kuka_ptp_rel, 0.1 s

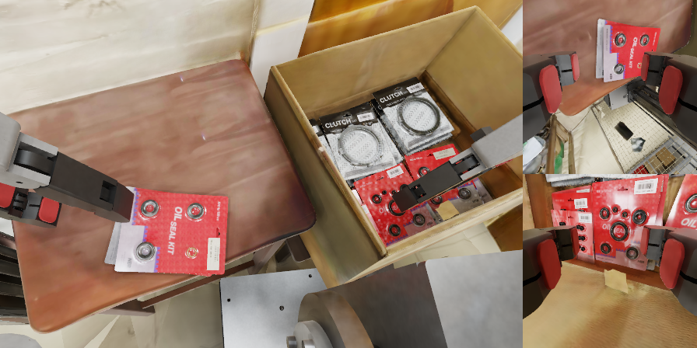R joints 13 54 134 101 -55 38 19, 268 -165 -56, -13 39 -91, 28 -87 -41, 106. L joints -128 -18 90 -116 -119 118 -41, 237 442 111, -7 -41 -91, -17 -89 42, 106. Camera 72 266 622, 36 -14 -92, -11 -99 11

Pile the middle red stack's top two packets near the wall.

L: PTP_REL {A1 -0.28, A2 -0.02, A3 0.16, A4 -0.04, A5 -0.04, A6 -0.09, A7 -0.03}
L: GRIP(105.7)
